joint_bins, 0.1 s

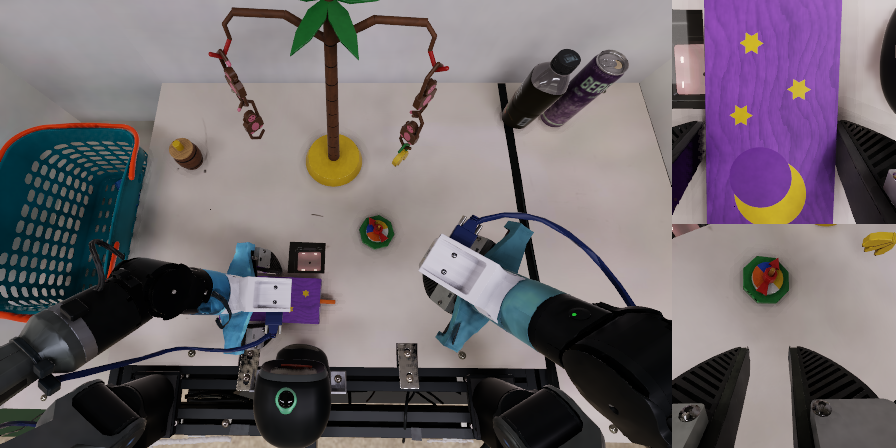R joints 26 54 -38 1 48 -34, 213 -174 141, 44 24 -87, 82 -51 27, 26. L joints -35 84 -33 -29 36 81, 164 93 20, -1 -34 -94, -100 3 0, 83. Camera 140 -27 583, 28 1 -96, 1 -100 -1

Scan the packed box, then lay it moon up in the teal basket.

128 128 128 128 128 128 71 128 128 129 128 127 128 204
